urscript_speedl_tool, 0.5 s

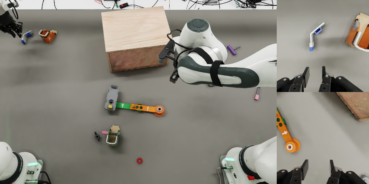R 199 849 448, -1 100 -2, 54 2 84, 48. L -663 908 737, -2 100 -3, 100 2 2, 30. Camera 1028, 2 92 40, 100 -2 0

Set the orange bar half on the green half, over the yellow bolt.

speedl(in_tool([0.030, -0.085, 0.062, 0.00, -0.01, -0.22]), a=5) # right
rq_move(117) # right
speedl(in_tool([0.042, -0.042, 0.082, 0.00, 0.03, 0.01]), a=5) # left
rq_move(169) # left
